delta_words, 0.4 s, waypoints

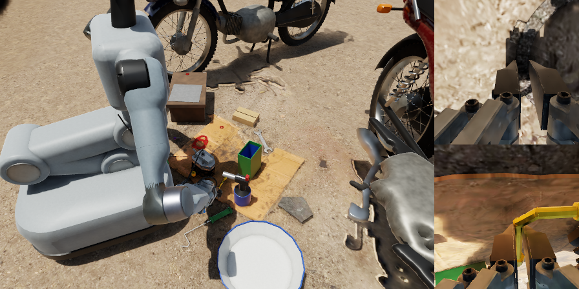R 5 1094 775, 24 73 63, -87 -13 48, 7. L -478 1095 1420, -1 100 -1, 100 1 8, 10. Camera 1109, 0 71 71, 100 0 0

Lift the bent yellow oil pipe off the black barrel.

R down 5 cw 1 tipleft 1 close 7 L right 1 up 1 away 1 open 14
